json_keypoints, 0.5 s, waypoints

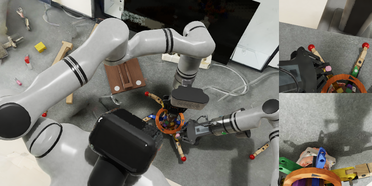R 252 -83 112, -38 59 -71, -84 -54 0, 11. L 299 -23 170, -25 -7 -97, -30 95 1, 24. Camera 2 -65 1013, 32 19 -93, 51 -86 0
{"right": {"points": [298.0, -153.2, 197.7, 265.5, -74.1, 112.1, 239.5, -91.0, 111.9]}, "left": {"points": [329.0, -14.7, 285.9, 292.2, -2.4, 170.3, 305.5, -44.4, 170.0]}}

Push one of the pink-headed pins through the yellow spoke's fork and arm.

{"right": {"points": [296.9, -155.7, 183.2, 262.2, -77.1, 98.5, 241.9, -89.9, 98.3]}, "left": {"points": [329.1, -14.7, 285.9, 295.9, -13.8, 170.2, 301.9, -32.9, 170.1]}}
